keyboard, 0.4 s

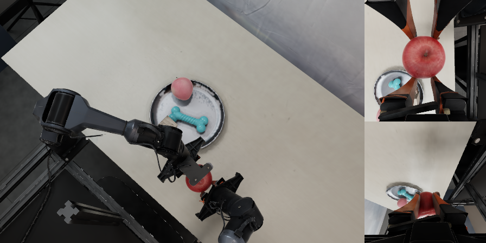R 81 1039 111, -33 87 36, -72 1 -70, 31. L 15 1038 178, 21 97 -10, -74 9 -67, 31. Camera 1177, 0 96 29, 100 0 0

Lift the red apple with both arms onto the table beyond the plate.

R> d5 f45 s26 k1 q2 j1 x1 L> d4 f45 s28 k1 q2 j1 x1
